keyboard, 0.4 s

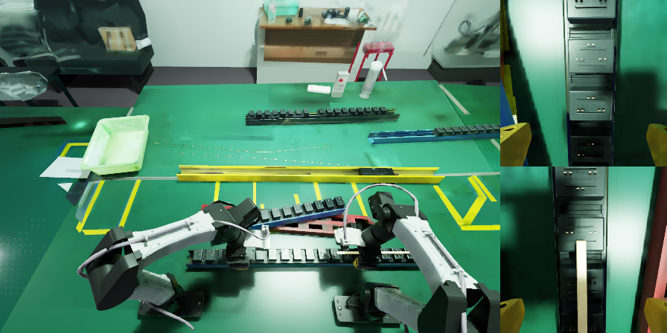R 336 770 279, -26 97 1, 0 0 100, 81. L -22 770 279, 26 97 0, 0 0 -100, 80. Camera 876, 0 77 64, 100 1 0

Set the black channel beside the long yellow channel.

R> f55 x1 L> f55 w1 x1
